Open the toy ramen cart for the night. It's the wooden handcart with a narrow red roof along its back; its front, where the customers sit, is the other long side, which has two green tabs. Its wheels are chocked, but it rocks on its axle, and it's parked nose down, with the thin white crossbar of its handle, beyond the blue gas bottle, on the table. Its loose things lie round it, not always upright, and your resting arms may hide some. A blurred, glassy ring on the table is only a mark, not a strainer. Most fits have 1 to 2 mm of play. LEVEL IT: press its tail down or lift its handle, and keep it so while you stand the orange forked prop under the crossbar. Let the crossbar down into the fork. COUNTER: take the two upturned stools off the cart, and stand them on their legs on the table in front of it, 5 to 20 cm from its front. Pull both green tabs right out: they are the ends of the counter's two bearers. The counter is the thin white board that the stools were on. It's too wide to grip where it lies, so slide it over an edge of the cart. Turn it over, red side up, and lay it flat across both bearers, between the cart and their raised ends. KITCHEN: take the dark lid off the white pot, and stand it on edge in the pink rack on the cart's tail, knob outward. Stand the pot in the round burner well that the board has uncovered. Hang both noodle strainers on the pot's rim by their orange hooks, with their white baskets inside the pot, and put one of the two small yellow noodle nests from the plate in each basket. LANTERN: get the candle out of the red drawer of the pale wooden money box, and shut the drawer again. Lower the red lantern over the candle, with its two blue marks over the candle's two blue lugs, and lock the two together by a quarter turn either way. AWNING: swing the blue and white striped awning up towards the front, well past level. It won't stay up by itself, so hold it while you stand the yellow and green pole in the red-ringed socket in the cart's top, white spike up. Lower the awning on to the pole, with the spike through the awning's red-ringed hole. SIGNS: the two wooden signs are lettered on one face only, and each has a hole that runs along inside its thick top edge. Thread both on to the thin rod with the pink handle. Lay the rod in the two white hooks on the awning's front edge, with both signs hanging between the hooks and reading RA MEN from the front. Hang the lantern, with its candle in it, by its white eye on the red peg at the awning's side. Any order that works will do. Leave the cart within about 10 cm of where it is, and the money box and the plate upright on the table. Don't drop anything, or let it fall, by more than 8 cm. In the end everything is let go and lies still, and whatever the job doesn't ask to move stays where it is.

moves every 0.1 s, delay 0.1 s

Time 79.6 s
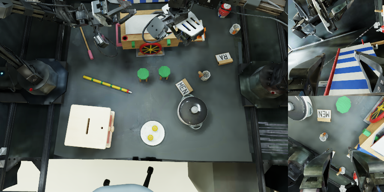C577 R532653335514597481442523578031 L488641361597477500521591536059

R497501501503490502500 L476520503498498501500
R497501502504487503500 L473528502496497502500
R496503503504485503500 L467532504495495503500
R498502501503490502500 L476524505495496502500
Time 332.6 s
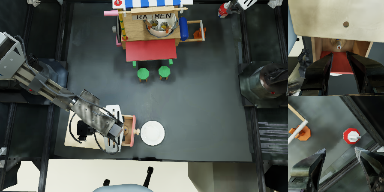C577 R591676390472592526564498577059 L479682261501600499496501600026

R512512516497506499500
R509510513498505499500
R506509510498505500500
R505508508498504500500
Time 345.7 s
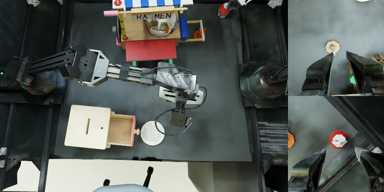C577 R595683398476594525570499571059 L528686291494600501402494517024

L475504471501499507500
L474504470501499507500
L473503469501499507500
L474504470500499507500
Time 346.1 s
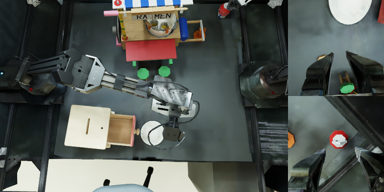C577 R595683398476594525570499571059 L519687281486599502402486514024

L473504469500499508500
L474503470501499508500
L475503472501499507500
L483504481501500505500
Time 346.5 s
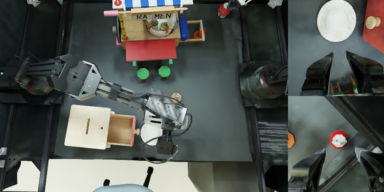C577 R595683398476594525570499571059 L511688270479598503403478512024

L485504484500500504500
L487503486500500504500
L487503487501499504500
L488503487501500504500
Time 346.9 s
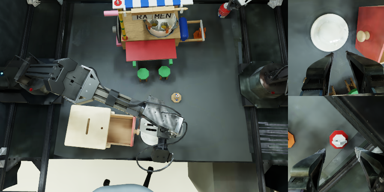C577 R595683398476594525570499571059 L507688266475597503404475510024

L489504489500500503500
L491504490500500503500
L492504492
L492504492
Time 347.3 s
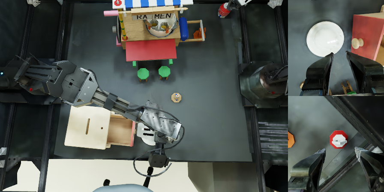C577 R595683398476594525570499571059 L504688263473596503404473510024

L492504492501501503500
L494503493
L496503495
L498504496
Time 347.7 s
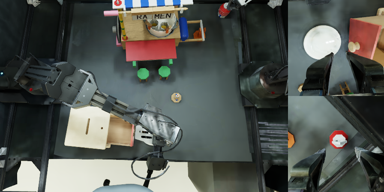C577 R595683398476594525570499571059 L502688261471596504405471510024

L499504498
L499504498
L499504497
L499504498
L499505499
L500504500
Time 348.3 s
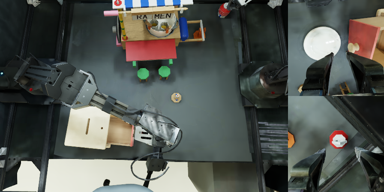C577 R595683398476594525570499571059 L502688260471596504405471510024

L499503500
hold
hold
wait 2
L500500499500500500476
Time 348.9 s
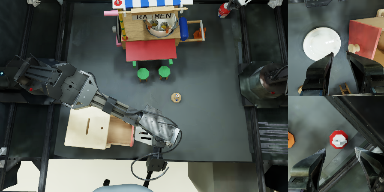C577 R595683398476594525570499571059 L502689260471596504405471510024

L500500499500500500476
L500500500500500500489
hold
hold
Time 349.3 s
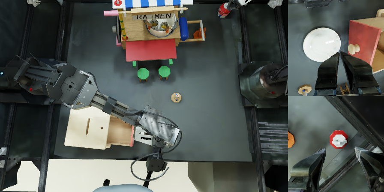C577 R595683398476594525570499571059 L502689260471596504405470510000

hold
L493507501
L486515502
L474510504
L466500503
L462495503
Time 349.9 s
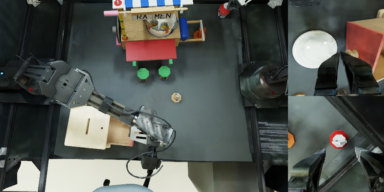C577 R595683398476594525570499571059 L495694261470595504405470510000

L459495503
L472496502
L476497502
L475498504
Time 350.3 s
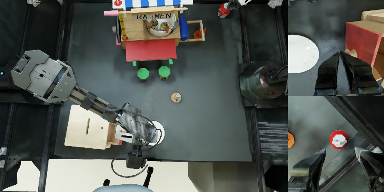C577 R595683398476594525570499571059 L484693262471595504405470511000

L474498504
L482498502
L485498502
L486498502
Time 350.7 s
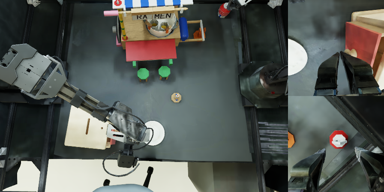C577 R595683398476594525570499571059 L478693262471596504405471511000

L485499503
L486499502
L488499502
L488500502
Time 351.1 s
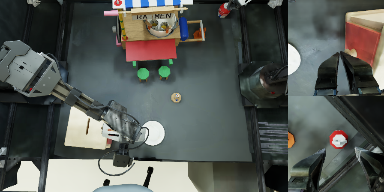C577 R595683398476594525570499571059 L475693263471596504405471511000

L488499502
L489499502
L492500502
L495500502
